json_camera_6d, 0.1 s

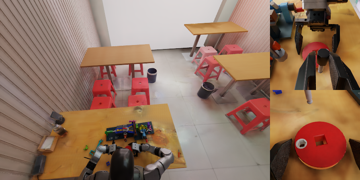R -53 512 983, -90 28 35, 3 -74 67, 78. L -102 478 920, 91 19 36, 8 79 -61, 15. Camera 1085, -3 -67 -74
{"right": {"position": [-0.053, 0.512, 0.983], "rotation": [-0.445, -0.609, -0.657, 0.030, -0.743, 0.669], "gripper": 0.078}, "left": {"position": [-0.102, 0.478, 0.920], "rotation": [0.403, -0.585, -0.704, 0.080, 0.788, -0.610], "gripper": 0.015}}

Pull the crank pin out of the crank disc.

{"right": {"position": [-0.052, 0.511, 0.983], "rotation": [-0.444, -0.609, -0.657, 0.030, -0.743, 0.668], "gripper": 0.080}, "left": {"position": [-0.140, 0.475, 0.924], "rotation": [0.659, -0.347, -0.668, -0.104, 0.837, -0.537], "gripper": 0.000}}
